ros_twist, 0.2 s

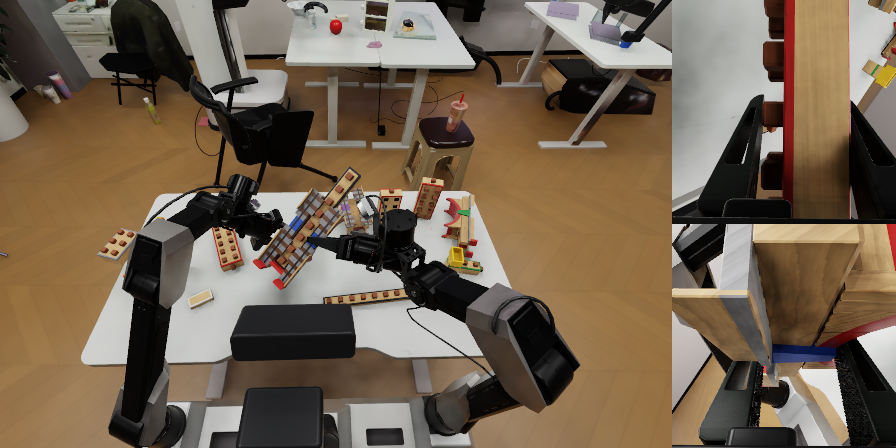R 283 -34 292, 37 92 -12, 57 -32 -76, 38. L 411 52 128, 17 -67 -72, 35 -64 68, 43. Camera -86 -54 804, 62 -4 -78, -4 -100 1

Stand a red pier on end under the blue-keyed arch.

right_twist: {linear: {x: 0.069, y: 0.046, z: -0.031}, angular: {x: 0.04, y: -0.38, z: 0.17}}
right_gripper: {position: 0.000}
left_twist: {linear: {x: -0.037, y: -0.009, z: 0.033}, angular: {x: -0.12, y: 0.08, z: 0.00}}
left_gripper: {position: 0.000}
